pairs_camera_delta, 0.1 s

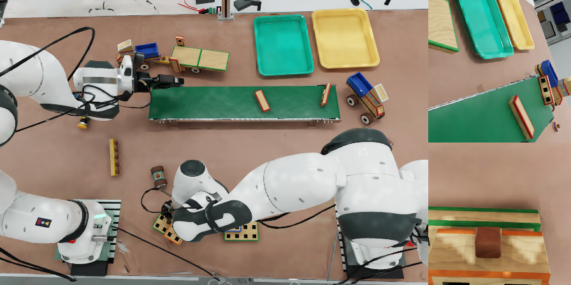R -134 313 940, -21 69 69, 88 44 -17, 76. L -132 -228 974, 92 -7 37, 38 1 -93, 55. Camera 1024, -4 -31 -95

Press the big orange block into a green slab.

R: position x=+5 y=-2 z=-5 rotation rx=-0.1 ry=+0.4 rz=-0.2 grip=-1 | L: position x=+0 y=+0 z=+0 grip=+1
